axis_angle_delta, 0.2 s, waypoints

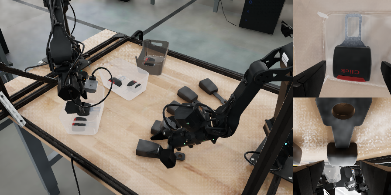R -191 -124 35, -33 76 -56, -92 -40 0, 60. L -184 195 47, 22 -2 -98, -82 -55 -17, 61. Camera -647 -421 705, 62 44 -65, 58 -82 0

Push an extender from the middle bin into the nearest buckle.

right position: -0.1 0.2 -0.8; rotation: 0.23 0.51 -0.83 0.3; gripper: 6.0
left position: 0.3 0.0 -1.3; rotation: 0.31 -0.54 -0.78 0.2; gripper: 6.0
